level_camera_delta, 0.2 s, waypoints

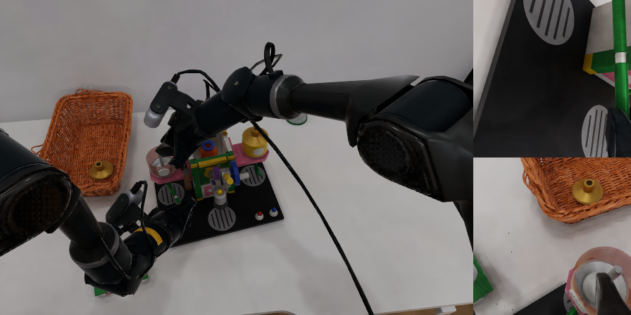R -135 500 406, -69 71 13, 20 1 98, 17. L -108 620 327, 25 64 73, 63 -68 38, 8. Camera 695, 0 80 60, 100 0 0

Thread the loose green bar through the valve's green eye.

R493508502500501500499 L500500500500500500492
